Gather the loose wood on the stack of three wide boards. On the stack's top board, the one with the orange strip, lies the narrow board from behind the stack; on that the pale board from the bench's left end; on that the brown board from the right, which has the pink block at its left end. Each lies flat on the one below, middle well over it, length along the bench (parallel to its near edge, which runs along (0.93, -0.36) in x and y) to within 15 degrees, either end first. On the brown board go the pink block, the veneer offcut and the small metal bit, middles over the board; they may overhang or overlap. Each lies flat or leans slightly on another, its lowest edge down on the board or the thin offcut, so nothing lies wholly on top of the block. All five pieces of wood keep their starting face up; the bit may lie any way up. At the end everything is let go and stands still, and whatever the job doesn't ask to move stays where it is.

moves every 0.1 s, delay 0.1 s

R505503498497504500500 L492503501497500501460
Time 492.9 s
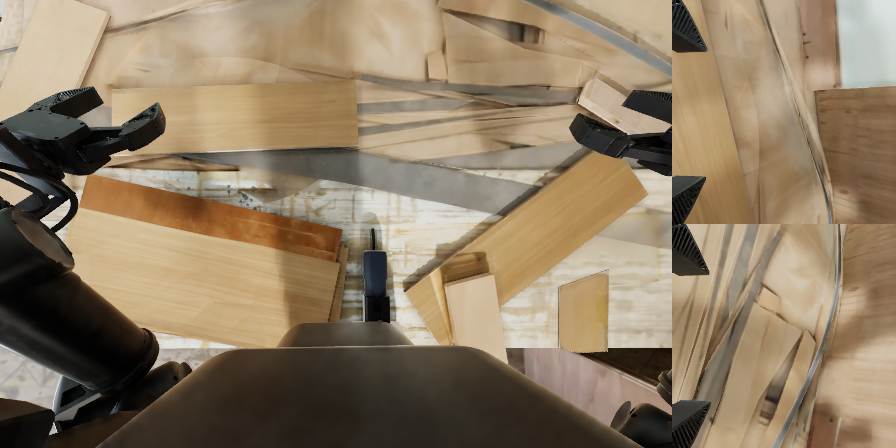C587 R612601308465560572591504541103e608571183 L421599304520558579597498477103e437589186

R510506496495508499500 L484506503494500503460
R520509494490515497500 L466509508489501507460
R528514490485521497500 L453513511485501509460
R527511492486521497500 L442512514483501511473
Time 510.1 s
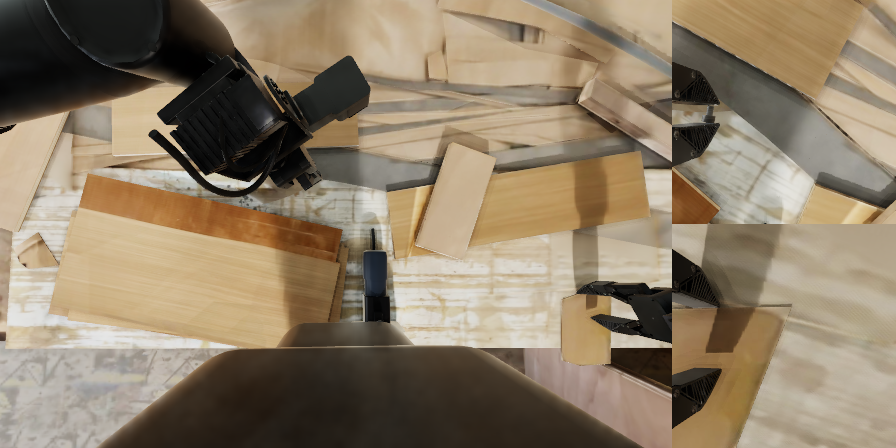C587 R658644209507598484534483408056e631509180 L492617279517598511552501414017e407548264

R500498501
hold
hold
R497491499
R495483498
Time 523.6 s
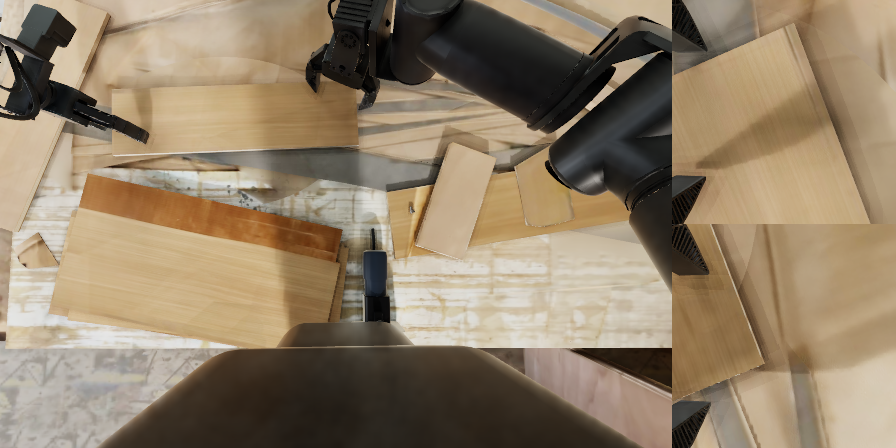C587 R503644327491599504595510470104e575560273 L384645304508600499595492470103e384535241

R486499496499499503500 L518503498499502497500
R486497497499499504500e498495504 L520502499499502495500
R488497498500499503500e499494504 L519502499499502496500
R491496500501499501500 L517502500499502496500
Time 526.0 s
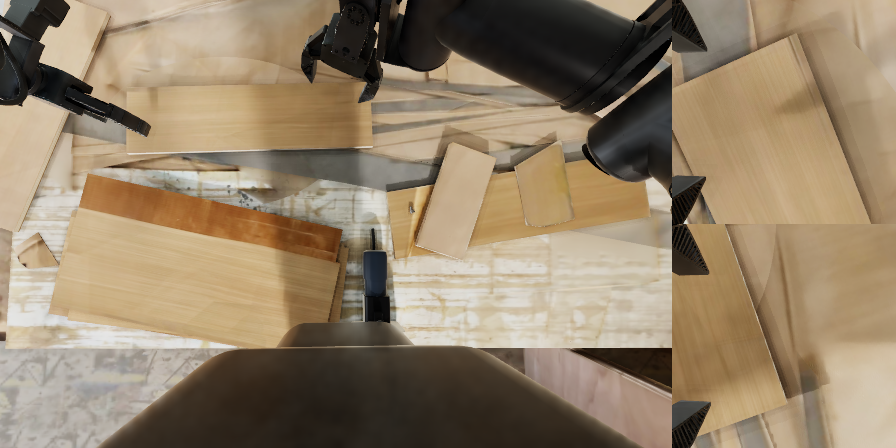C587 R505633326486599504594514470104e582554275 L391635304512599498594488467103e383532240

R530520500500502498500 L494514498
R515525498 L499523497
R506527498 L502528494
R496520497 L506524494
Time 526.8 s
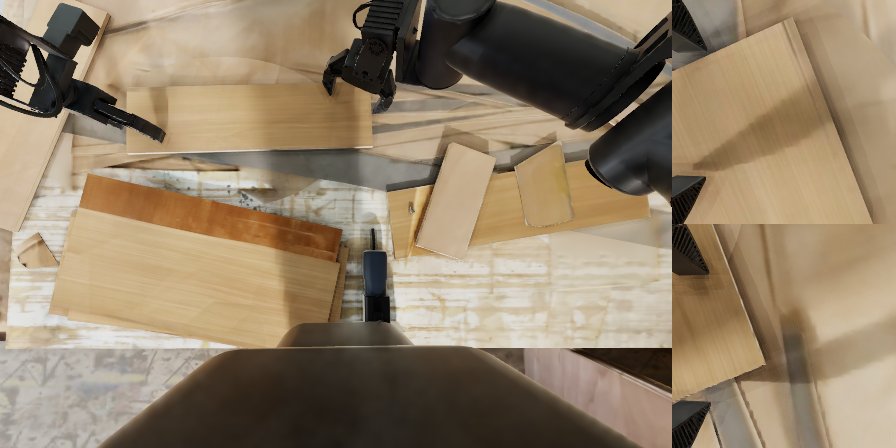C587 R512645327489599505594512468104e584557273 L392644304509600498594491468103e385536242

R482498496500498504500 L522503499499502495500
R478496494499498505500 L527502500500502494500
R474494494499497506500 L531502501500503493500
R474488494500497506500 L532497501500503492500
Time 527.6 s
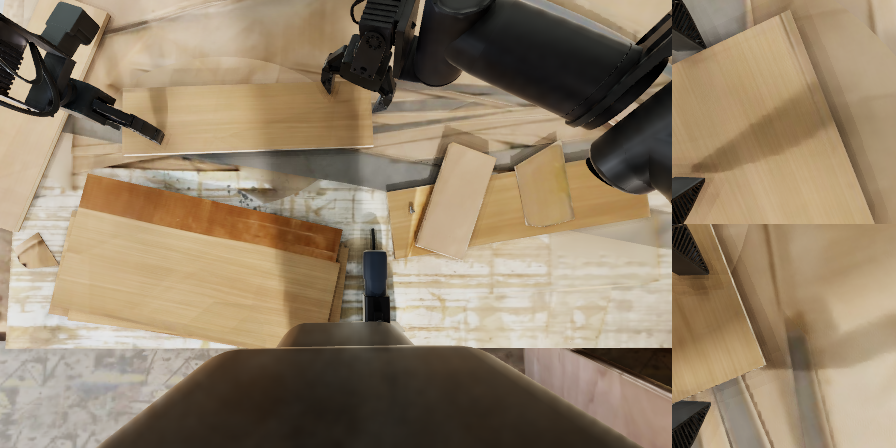C587 R512641326489599504594511468104e585556273 L393641303508600496594491468105e385535242

R475474497501497506500 L530482507501503493500
R475482495501497506500 L530489505500503493500
R475487495500497506500 L531494506501503492500
R475490495500497506500 L531497505501503492500
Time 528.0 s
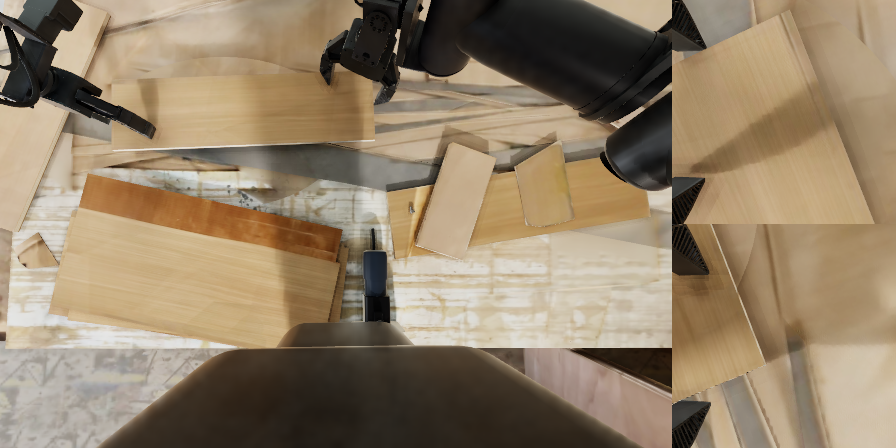C587 R512635327489599505594512468104e586554274 L393636303508600497594491468105e384533241

R475490496500497506500 L531497505501503493500
R475490496500497506500 L530497505501503493500
R475490496500497506500 L530498504500503492500
R474490495500497506500 L530498504500502492500
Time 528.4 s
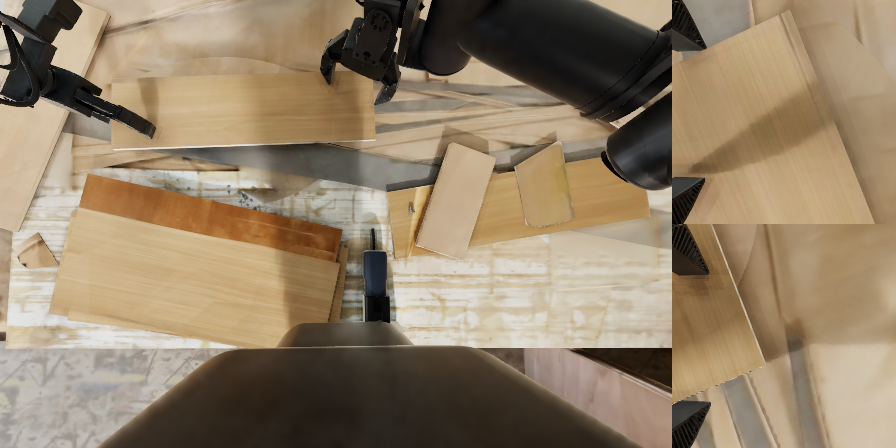C587 R512635327489599504594512468104e587554274 L393635303508600497594491468105e383533241

R474490495500497506500 L530498504500502493500
R474490495501497506500 L530498505501502493500
R474490495501497506500 L530498505501503493500
R474491495500497506500 L530498504500503492500
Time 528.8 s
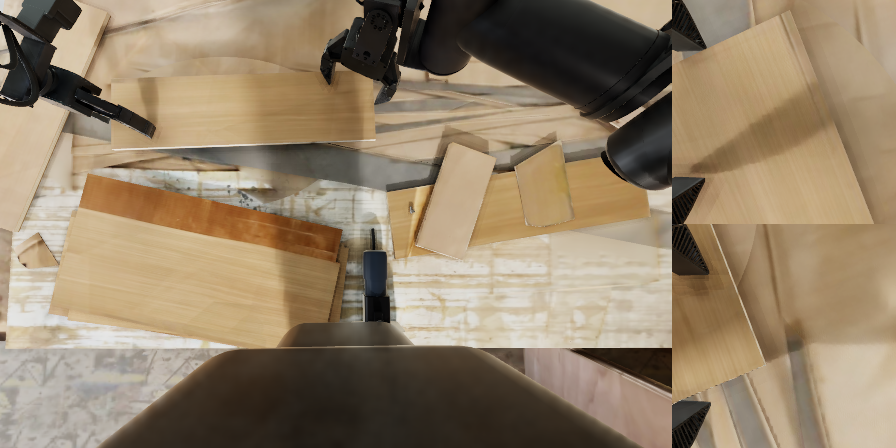C587 R512635327489599505594512468104e587554274 L393635304508600497594492468105e383533241

R475491495500497506500 L531498503500503492500
R475491495500497506500 L530498503500503493500
R474491495500497506500 L530498504500503493500
R474491495500497506500 L530498504500503493500
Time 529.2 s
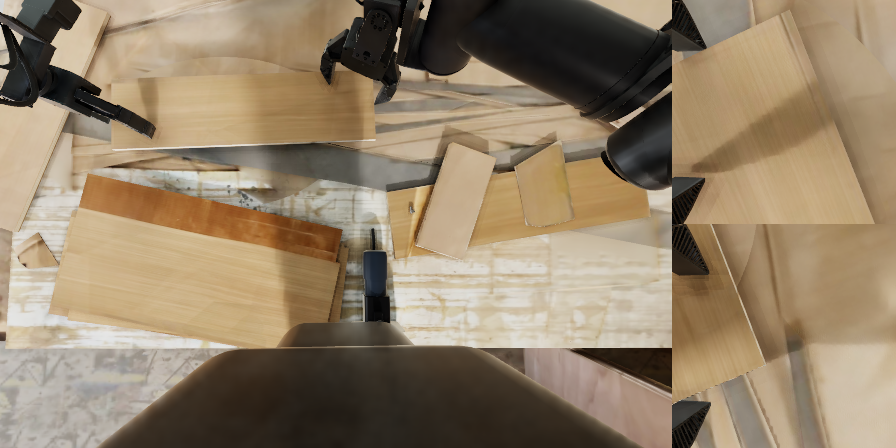C587 R512635327489599504594512468104e587554273 L393635303508600497594491468105e383533240

R473491490500497506500 L529498498500502493500
R472491485500497506500 L527498493500502493500
R469491472500496506500 L524499478500502492500
R469492463500496506500 L522501467500502492500
R465493451500496506500 L518502453499501492500
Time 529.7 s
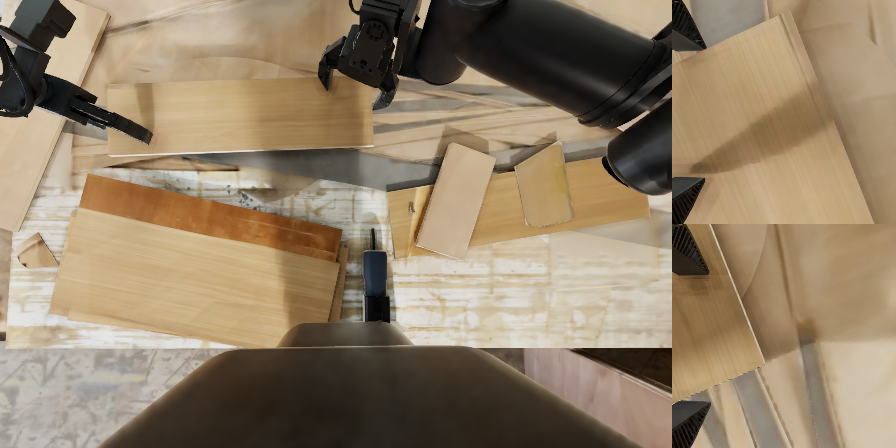C587 R510634322489599505594512468104e588556272 L391635298508600498594492468105e381531235

R465494444500496506500 L516501446499501492500
R463494438500495506500e505509491 L514501440498501493500
R465494438500495506500e502507493 L514502438498501493500
R466492439500494505500 L515502438498500492500
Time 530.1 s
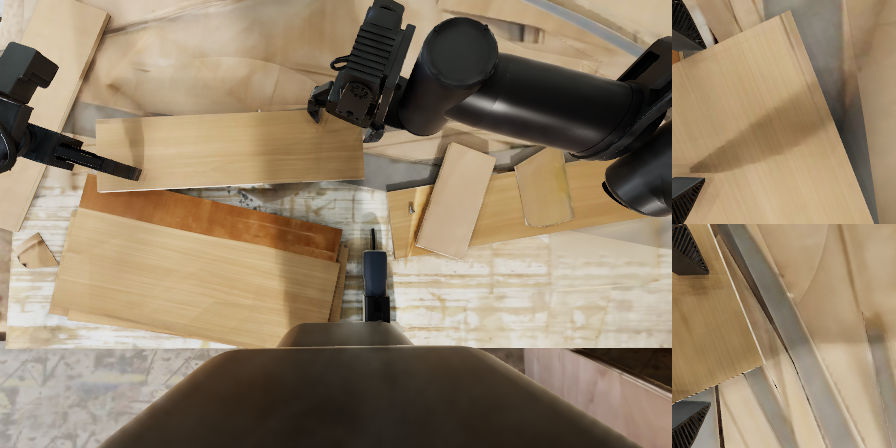C587 R505634300489599505594512469104e592560267 L386635275508600499595492469105e376522215

R466492440500495505500 L515502436498500492500
R466493439500496506500 L514502436498500493500
R464493438499495506500 L512502436498500493500
R465493439499495506500e483511499 L513502436498500493500
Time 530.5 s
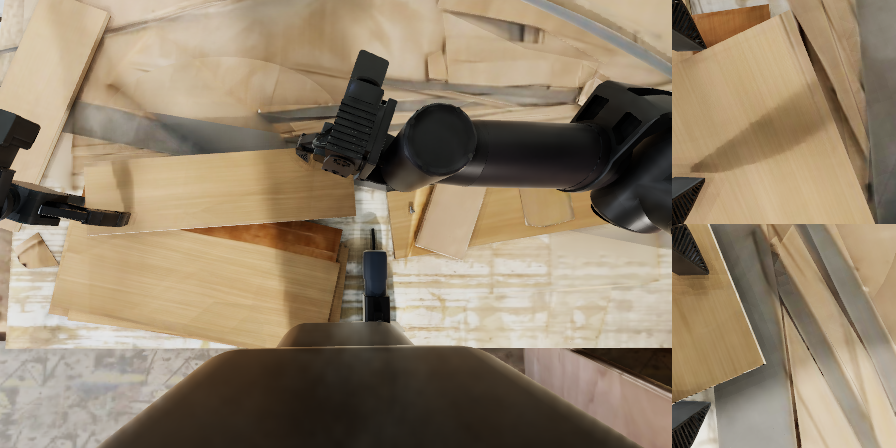C587 R500635279489599505595512470104e591565264 L381635251508600499595492471105e376511198

R465492441500496506500e479510502 L512502437498499493500e510466475
R468492446501495506500 L515504441498499492500e510470482
R468493449501496506500 L515505442497500493500
R472497457500497506500 L518508452498500493500
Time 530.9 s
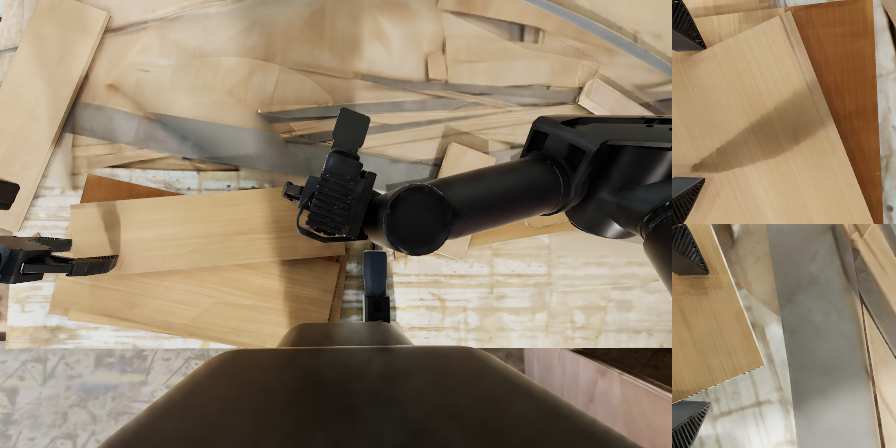C587 R495635261489599505595512472104e586569262 L377636232508600500596492472105e380501189

R473498465500497506500e477504504 L520509464499500493500
R477499478500498505500e480498510 L522510478499500492500
R477497487502496506500 L522510486499500493500
R482498496502498506500 L521508494499500494500
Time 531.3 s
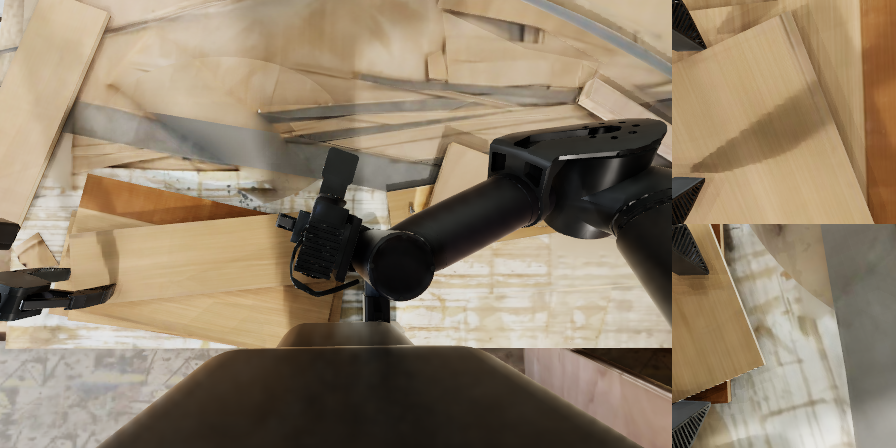C587 R492638248489599503596511473104e580571262 L374638218508600498596492473105e382497185

R485499499501499505500 L520508498499500495500
R488498500501499504500e490491512 L516506500500500496500
R492498499501499503500e489489515 L512504498500501496500
R493497501502498502500 L508502499500501497500
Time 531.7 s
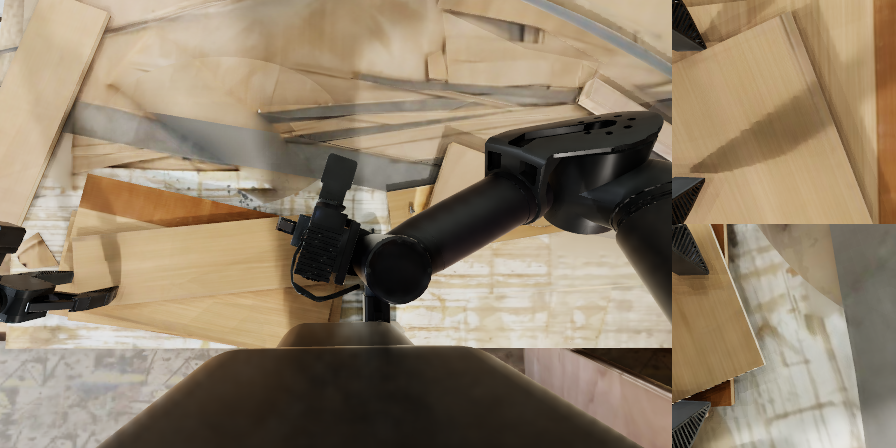C587 R492640247489599503596512473104e578570264 L374640217508600498596492474105e381498185

R495498500501499501500 L504502499499500499500
R496499500 L503502498
R497499500e491490511 L502501498
R497499500e491490511 L503501498
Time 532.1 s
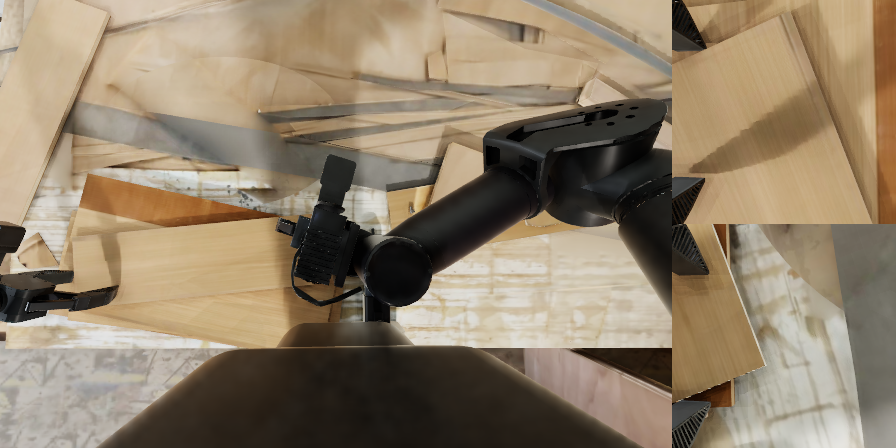C587 R492640247488599503596512473104e577568266 L374640217508600498596491474105e381498186

R497497502 L503501498
R497498501 L503501497
R497499500 L503501497
R497499500 L503501498
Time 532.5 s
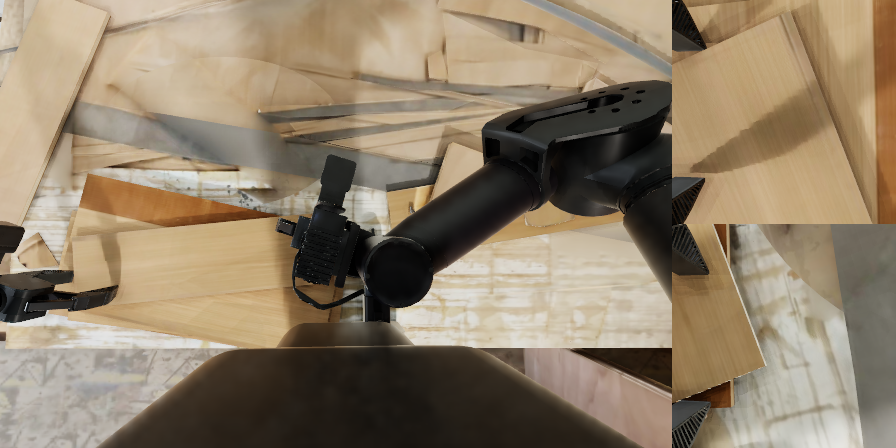C587 R492640247488599504596512474104e575566268 L374640217509600498596491474105e381498186

R497499500 L503501497
R497499500 L503501498
R497499500 L503501498
R500498501 L500499497
R503496501 L497498497
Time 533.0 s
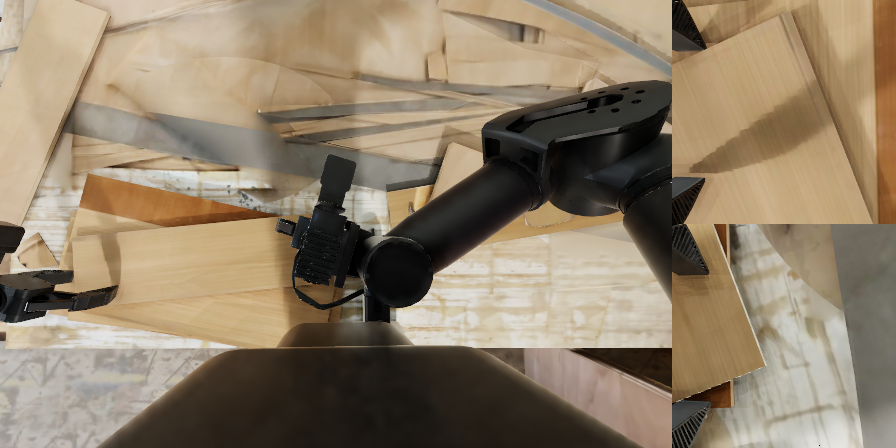C587 R492640247488599504596512474104e575566269 L374640217509600498596491474105e381498186

R503490503 L492484496
R502486504e494484515 L487470496
R487487507500500499500e478484517 L478466503502492502500
R471489510 L473468509504486503500
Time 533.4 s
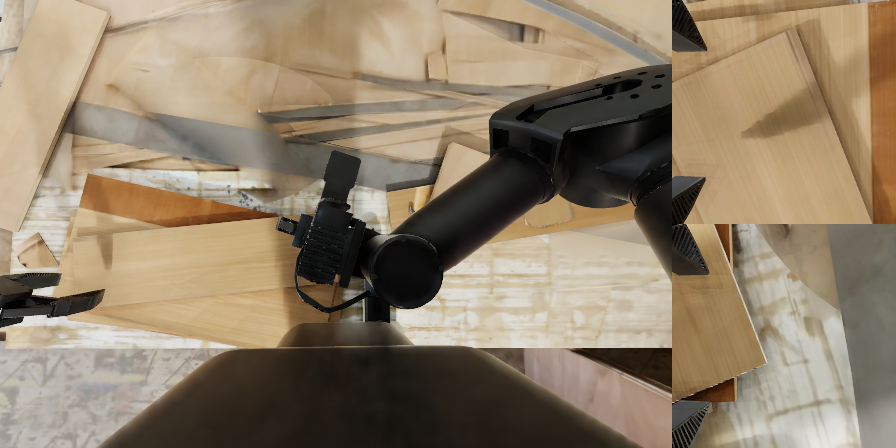C587 R492636247488599503596513474104e574563271 L372633217511599498596489476104e383494183

R459495511 L462482520507478503500
R456499511 L454494528509471503500
R465504507e465496502 L451501531510468503500
R476507505500500499500e474495502 L452503532510468502500
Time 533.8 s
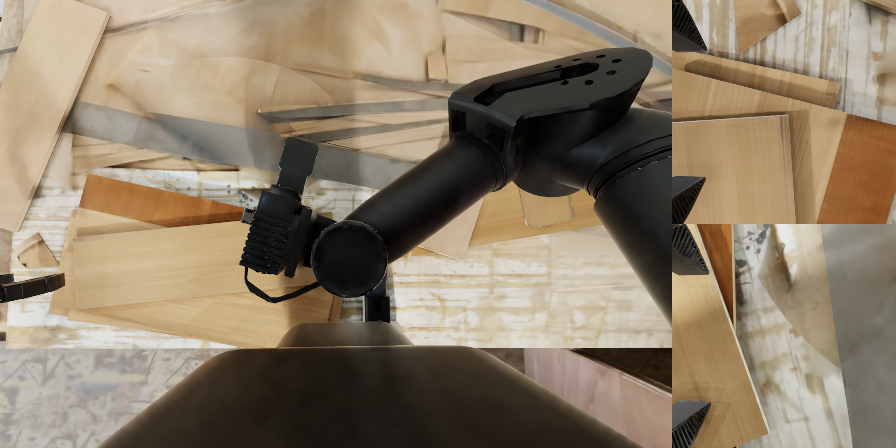C587 R476634251488599503596513475104e561562273 L357627224506599510599493510104e385494180

R490508505 L451503532510469502500
R498509503 L452503532510469502500
R503508500 L453503531510468502500
R505507499499501498500 L453503531510468502500
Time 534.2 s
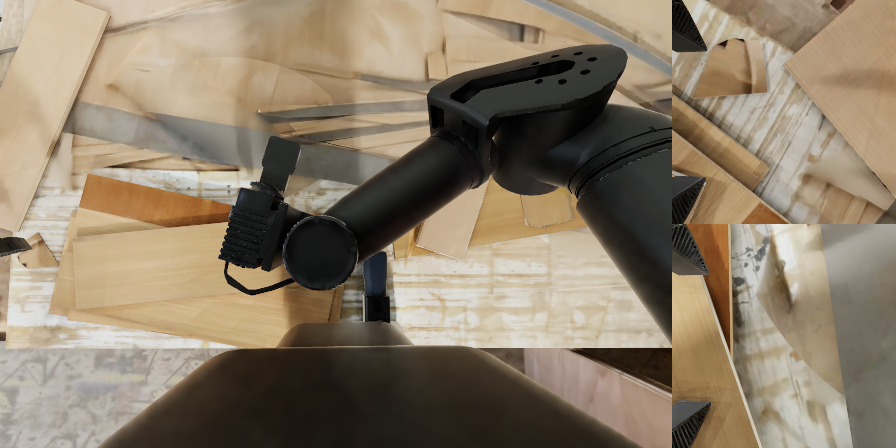C587 R471637252488599504596513475104e555562273 L336628237493596526580490559104e381504182

R504506500 L453503531509469502500e491519516
R504504500 L453504531509469502500e492518519
R503503499e497494504 L454505529509469502500
R503502499e496493504 L455504528509469502500
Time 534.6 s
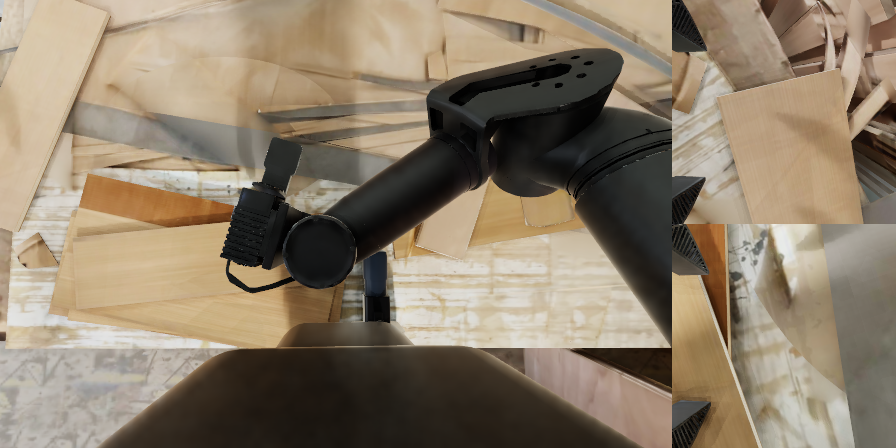C587 R472639251489599503596511474104e555562273 L316630248477592532545481587104e378512188

L457503530509471502500
L460503530509472501500
L471502522506480501500
L481501516504487501500
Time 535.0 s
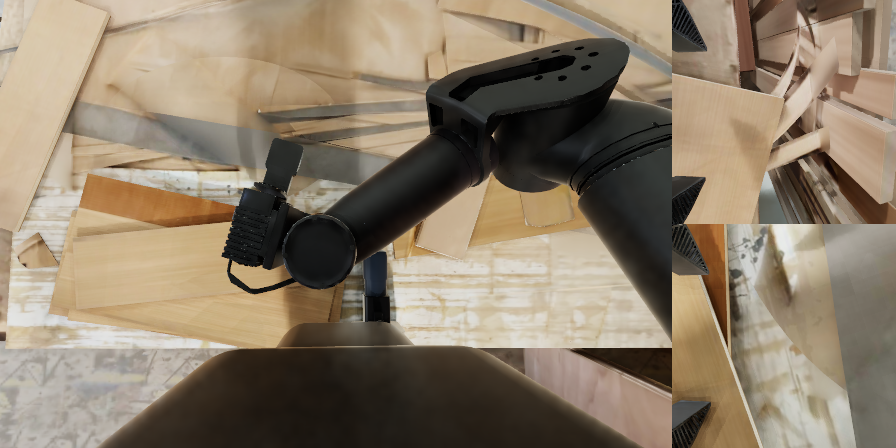C587 R472639252489599503596511474104e555561273 L300631258462588530509471595104e376519196

L491500508502494500500
L497500503
hold
hold
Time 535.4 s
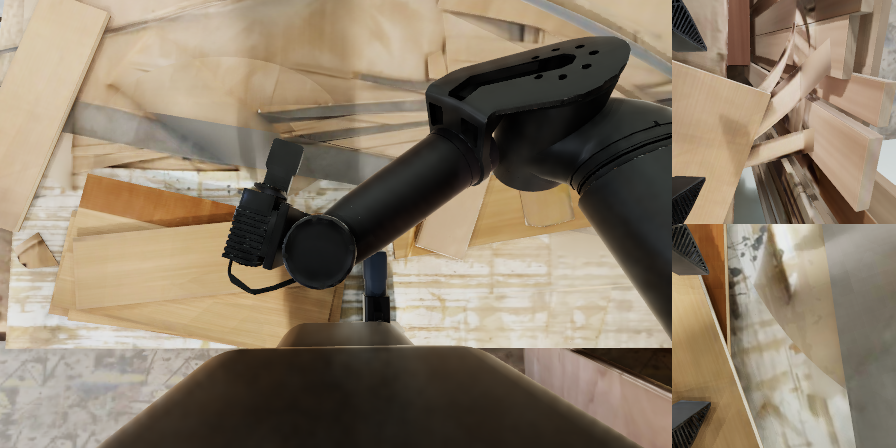C587 R473639252490599503596511474104e555560273 L298631260461587529504470595104e375520199

hold
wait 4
R500501500 L500505500
L500510500
R500503501 L501520500
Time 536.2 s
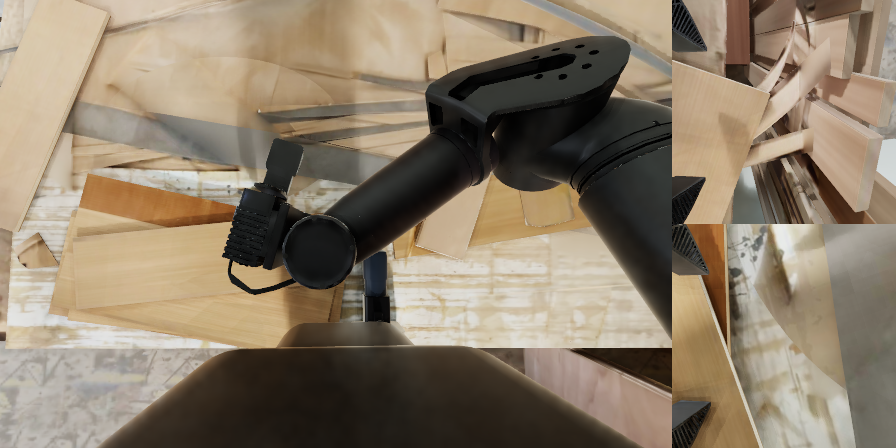C587 R473639252490599503596511474104e555560273 L298633260461587530504469595104e375522201

R500504501 L500528498
R501504500500500499500 L503528499
R501503499 L505523501
R501503499 L511514504
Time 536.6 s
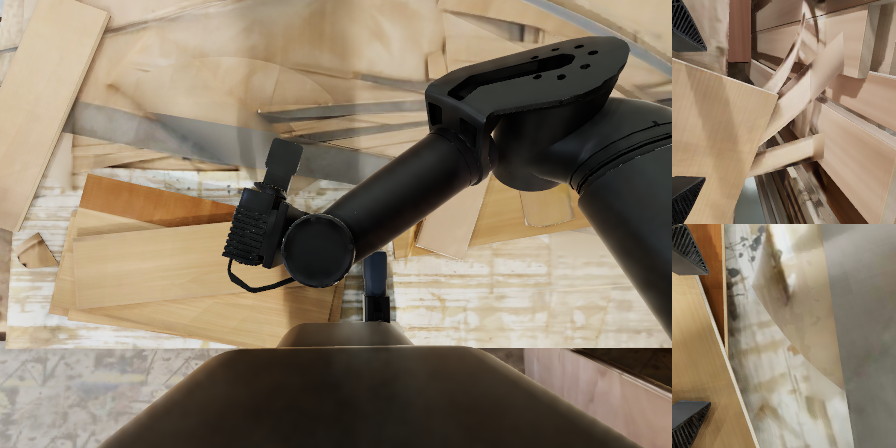C587 R472639252490599504596511474104e554560273 L298641262461587531504468595104e375525206

R501503500 L516507504
R501503500 L522503505499501498500
R501503500 L526501507501501497500
R501503500 L526499508501501497500
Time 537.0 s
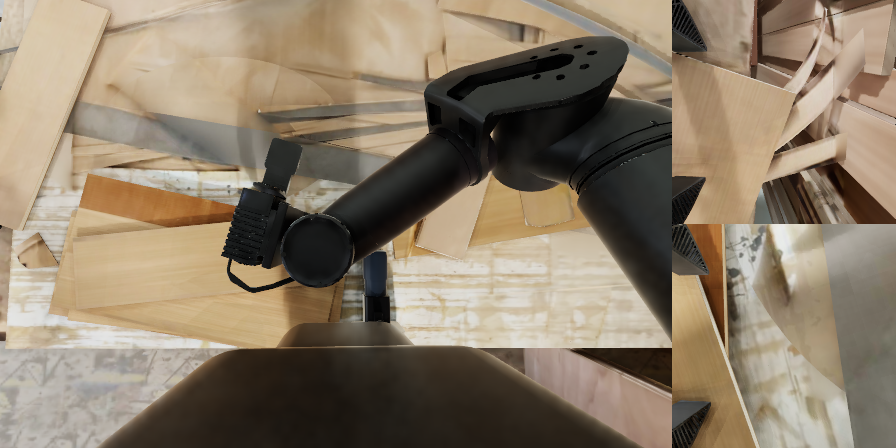C587 R472639252490599504596511474104e554560273 L305644263461588529504470595104e375525206

R501503500 L527500506501501497500
R501503500 L526499507
R501503500 L527499506500501497500
R501503500 L525499505500501497500
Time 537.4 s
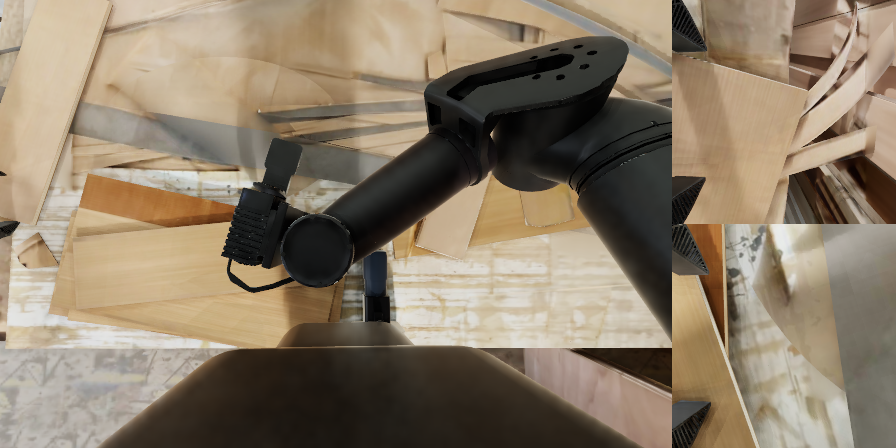C587 R472639252490599504596511474104e554560273 L315644265464589529504470595104e375523202

R501503500 L520498504
R501503500 L510493498501501499500
R501503500 L502487494
R501503500 L487478495501504501500
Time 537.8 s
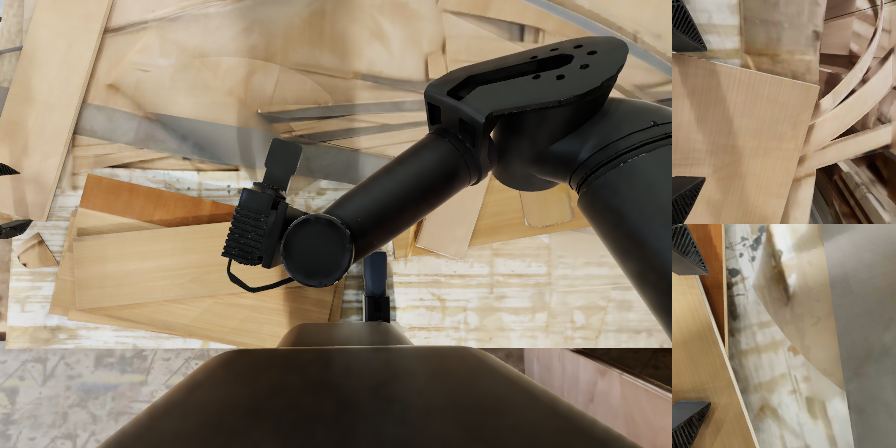C587 R472639252490599504596511474104e554560273 L322643266467590530505470595104e375521199

R501503500 L481474500501508503500
R501503500 L472479511501516508500
R501503500 L471488519501524510500
R501503500 L472497522500528511500
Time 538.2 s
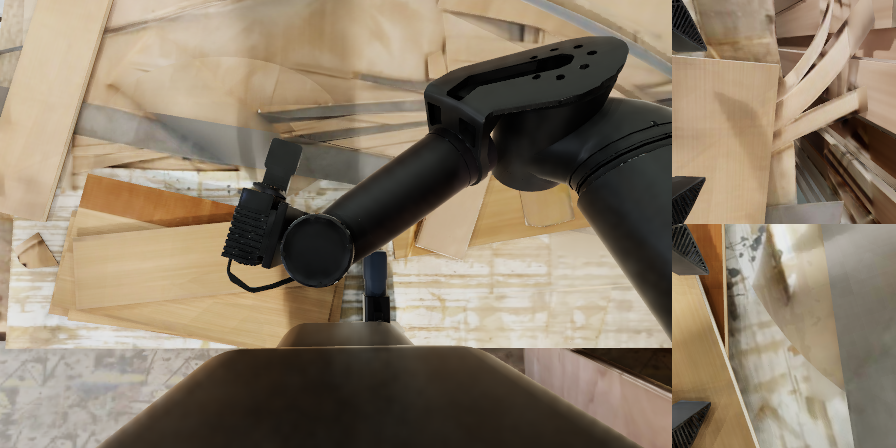C587 R472639252490599504596511474104e554560273 L313634270468586540531469590104e376520199

R501503500 L471500522499530513500
R501503500 L474502522499530513500
R501503500 L475503521499528512500
R501503500 L481505513498520508500
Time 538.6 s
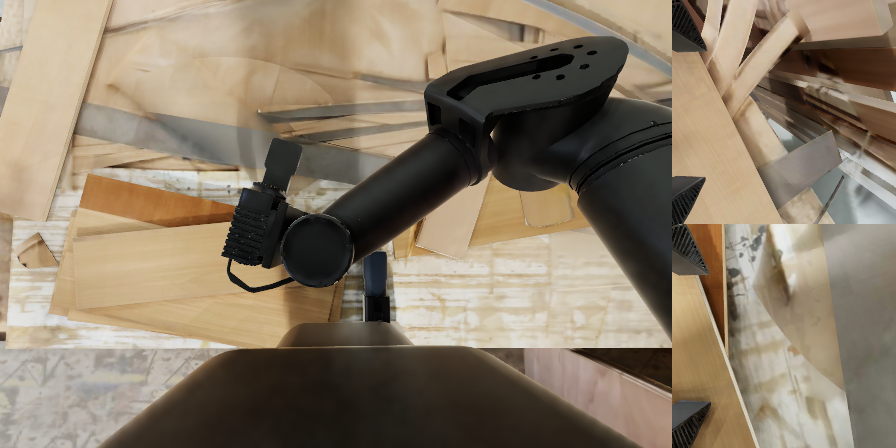C587 R472639252490599504596511474104e554560273 L302632280473580553568477570104e375525209

R501503500 L487506507498513506500
R501503500 L495505501498507503500
R501503500 L499505496498502501500
R501503500 L500503495
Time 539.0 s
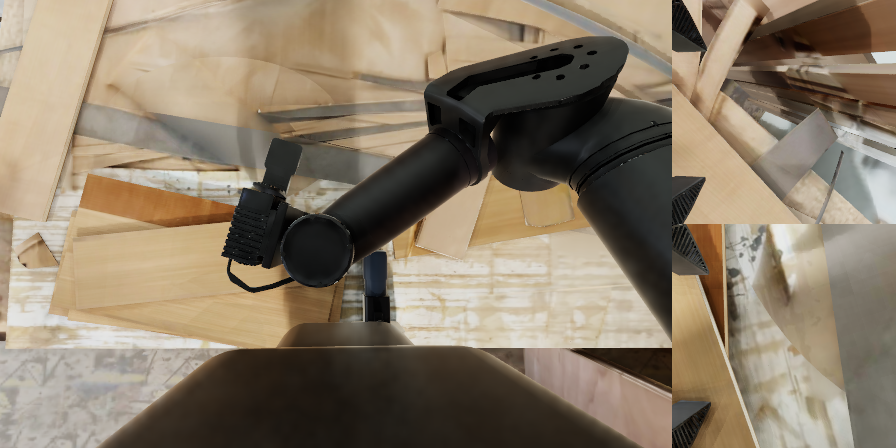C587 R472639252490599504596511474104e554560273 L298633284477579557580482558104e377532218

R501503500 L500503496
R501503500 L500503496
R501503500 L500502496
R501503500 L499501498
R501503500
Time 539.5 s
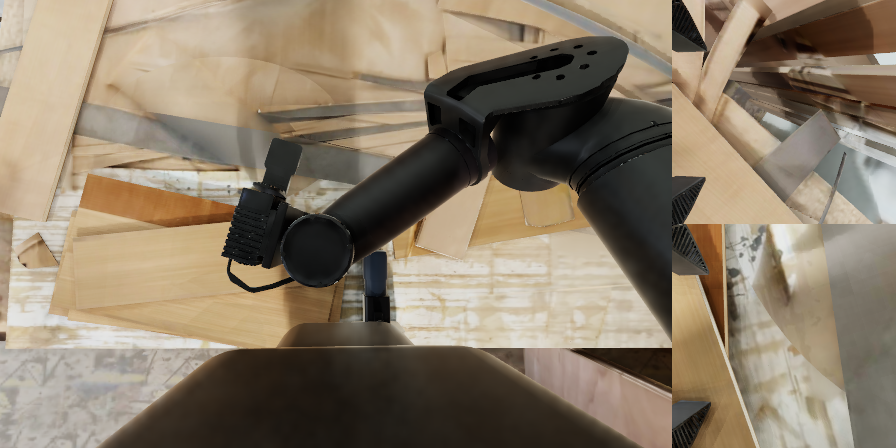C587 R472639252490599504596511474104e554560273 L298633283477579556580483558104e377532218

R501503500
R501503500
R501503500
R501503500 L503501509501500501500
R501503500 L506502519502500502500
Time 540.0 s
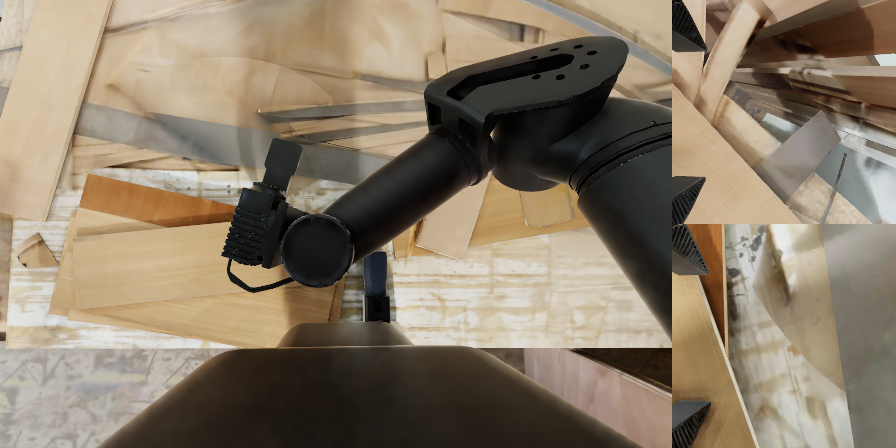C587 R472639252490599503596511474104e554560273 L298634283476579556580483558104e377532219

R501503500 L513504541505500503500
R501503500 L517504558507499504500
R501503500 L520511557507500503500
R501503500 L518516548506501502500
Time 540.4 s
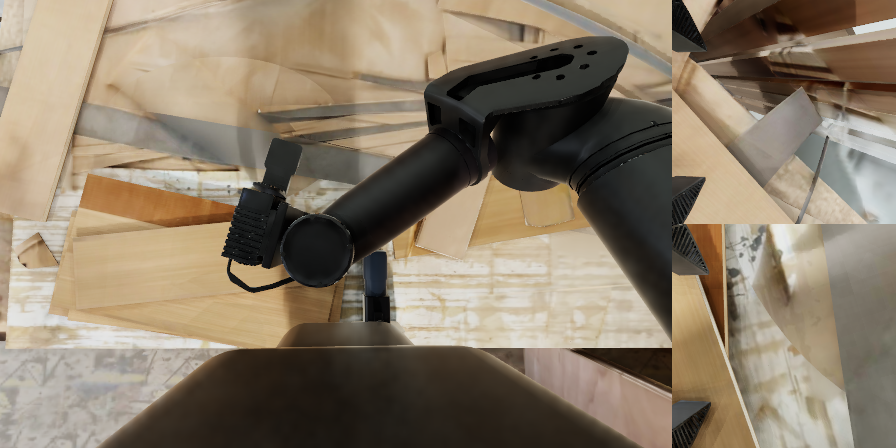C587 R472639252490599503596511474104e554560273 L301635299471574561580484558104e378535224

R501503500 L513522524502502502500
R501503500 L512523508501504501500
R501503500 L514517496499506500500
R501503500 L519512490496508499500
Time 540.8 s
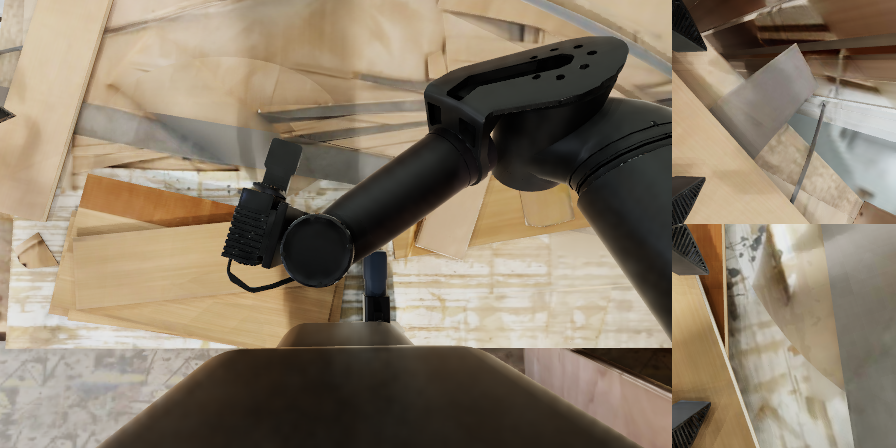C587 R472639252490599503596511474104e554560273 L307642309472571565582482554104e382543231

R501503500 L522503488496509497500
R501503500 L526500489495510496500
R501503500 L528498491495510496500
R501503500 L527496494495510495500
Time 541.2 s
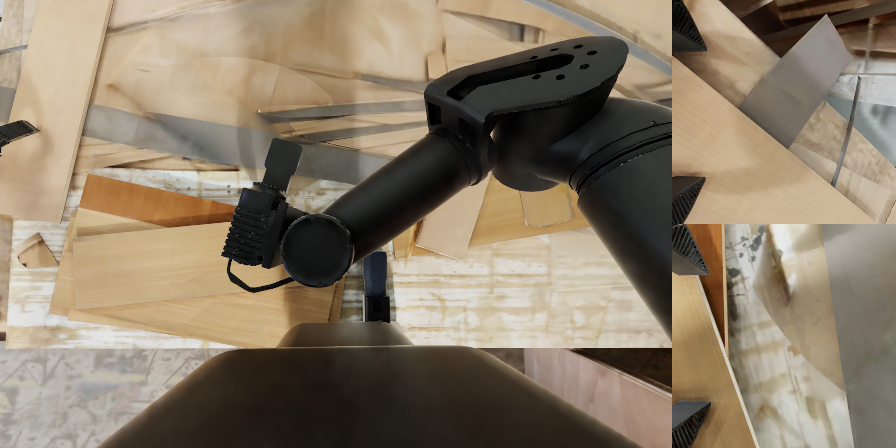C587 R472639252490599503596511474104e554560273 L316646303484577562589484543104e380539227

R501503500 L525496499496510495500
R501503500 L523495504496510495500
R501503500 L529498510496511494500
R501503500 L527499513496510495500
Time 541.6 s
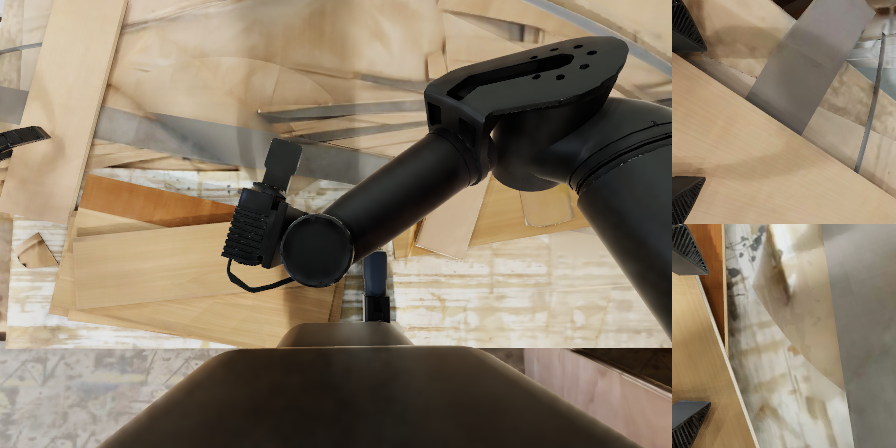C587 R472639252490599503596510474104e554560273 L325645302497582558593481531104e379535226

R501503500 L525499514496510496500
R501503500 L525499514496510496500
R501503500 L523499513497509496500
R501503500 L521498512497508497500e505506509
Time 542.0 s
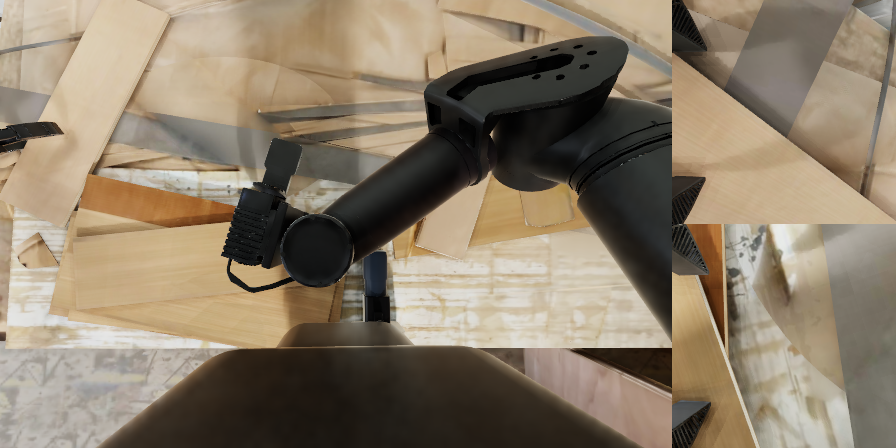C587 R472639252490599503596510474104e554560273 L334645305509585552595477520104e380536231

R501503500 L510495511498505498500e505507509
R501503500 L500493512501502498500
R501503500 L494492517503501501500
R501503500 L496489526505500502500
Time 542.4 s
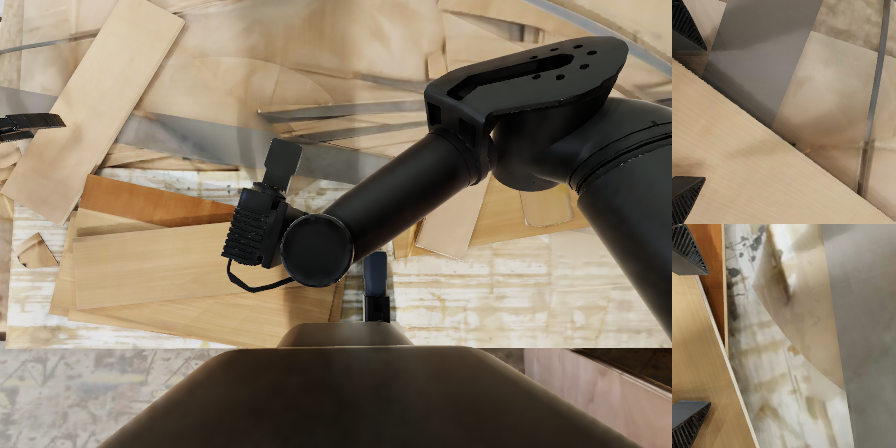C587 R472639252490599503596510474104e554560273 L336643310515585550596475514104e382538235

R501503500 L511487543509500502500
R501503500 L522486556513500503500
R501503500 L531484562516501502500
R501503500 L532485559515501502500
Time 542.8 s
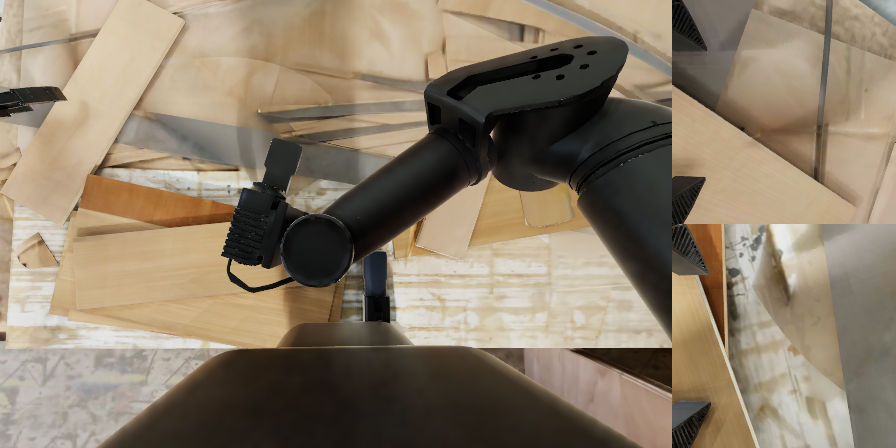C587 R472639252490599503596510474104e554560273 L340638327511578561597478511104e384540238

R501503500 L525492541510501502500
R501503500 L518496527507501501500
R501503500 L507498512503500500500
R501503500 L503500503
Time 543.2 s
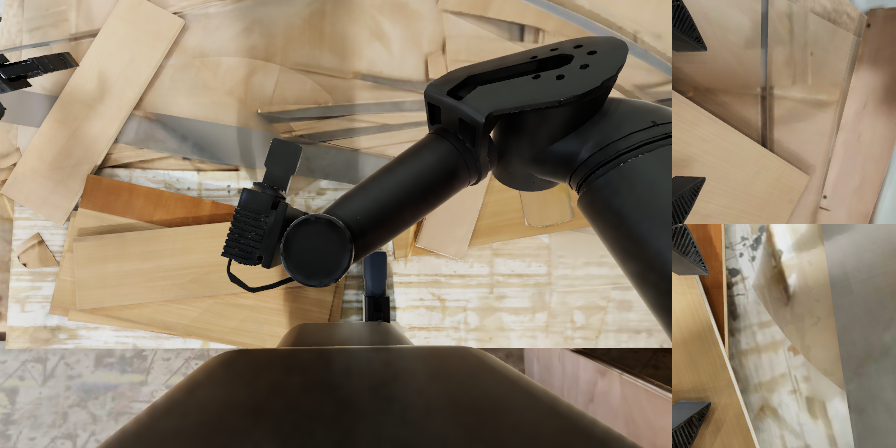C587 R472639252490599503596510474104e554560273 L349635343509569572598479507104e386541241

R501503500
R501503500
R501503500
R501503500
R501503500
R501503500
R501503500
R501503500
R501503500
R501503500 L501502495499502500500
R501503500 L502505490498504499500
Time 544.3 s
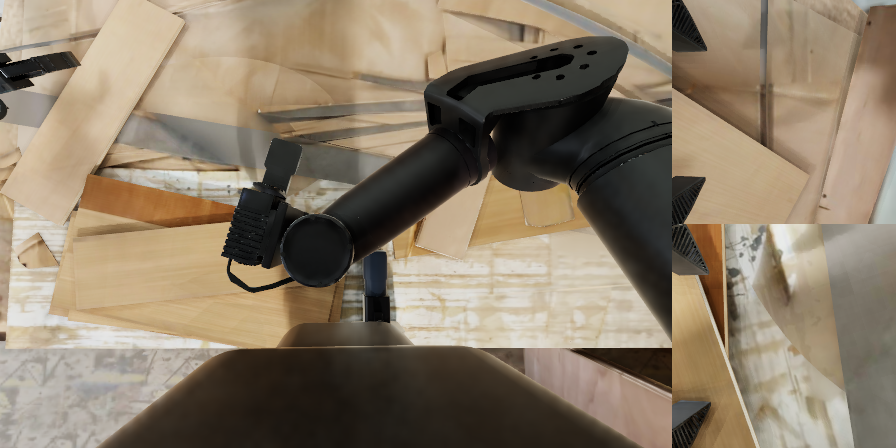C587 R472639252490599503596510474104e554560273 L349635343510569571598479507104e386541241

R501503500 L503513485496505499500
R501503500 L503521482495505499500
R501503500 L510523484495505499500
R501503500 L513520488495504499500
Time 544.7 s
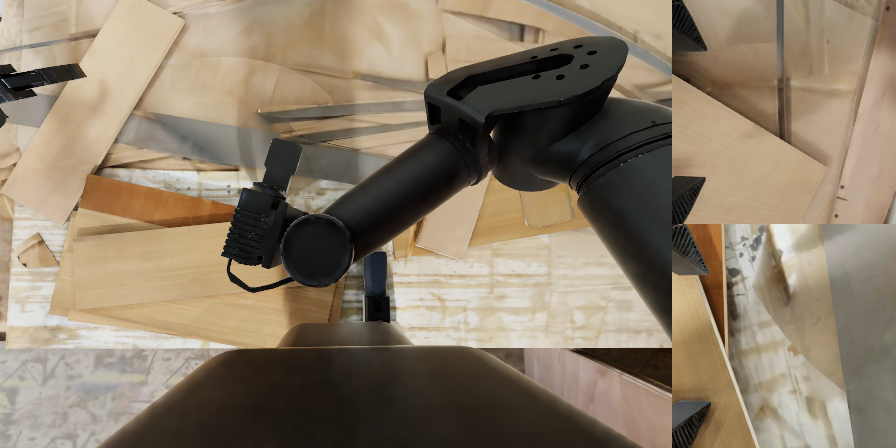C587 R472639252490599503596510474104e554560273 L350639338516572568597477501104e387543242

R501503500 L520512492494505499500
R501503500 L523507493493507499500
R501503500 L529501497493511497500
R501503500 L532500501493513497500
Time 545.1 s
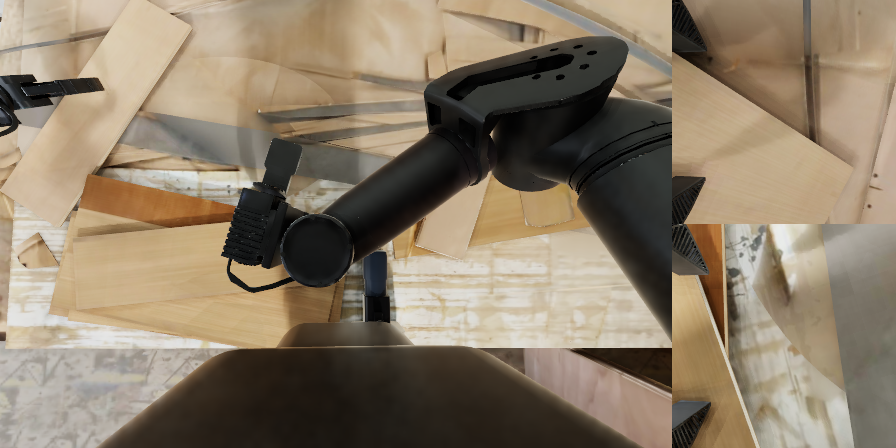C587 R472639252490599503596510474104e554560273 L357644334522577559597475495104e388543243

R501503500 L532499503494514497500
R501503500 L532498502495514497500
R501503500 L522498501497510498500
R501503500 L517498501498507498500
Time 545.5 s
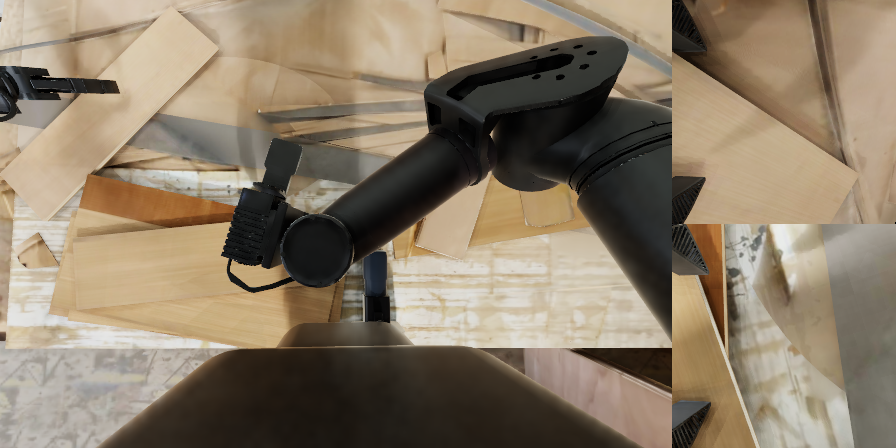C587 R472639252490599503596510474104e554560273 L369644334536581547593470480104e391543249

R501503500 L508499501499504499500
R501503500 L504500502
R501503500
R501503500 L501502499
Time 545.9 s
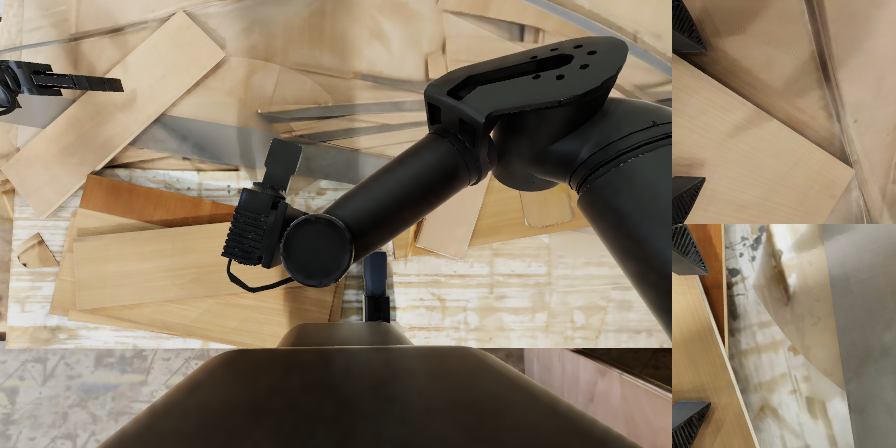C587 R472639252490599503596510474104e554560273 L372643335539580545592469476104e393544251

R501503500 L501502498
R501503500 L500502498
R501503500 L499501498
R501503500 L500501499
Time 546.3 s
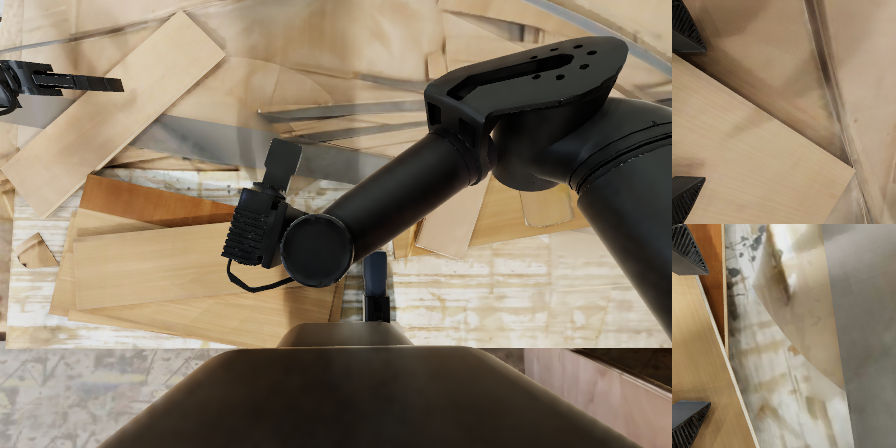C587 R472639252490599503596510474104e554560273 L372643335539580545592469476104e393544251

R501503500
R501503500
R501503500
R501503500 L504501497499503500500
R501503500 L509500495498506500500
R501503500 L519500491495511499500
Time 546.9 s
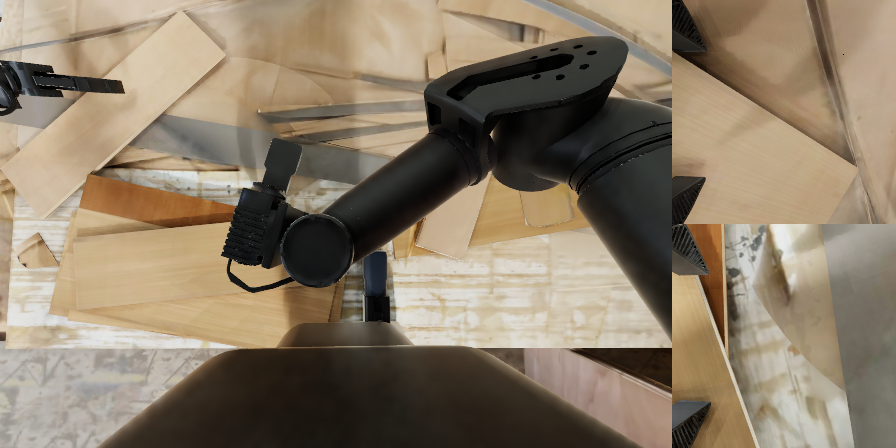C587 R472639252490599503596510474104e554560273 L373643334540581542591469473104e394544252

R501503500 L528498488493516498500
R501503500 L532498488492520499500
R501503500 L533498488492521500500
R502503500 L532497487493521502500e502490507
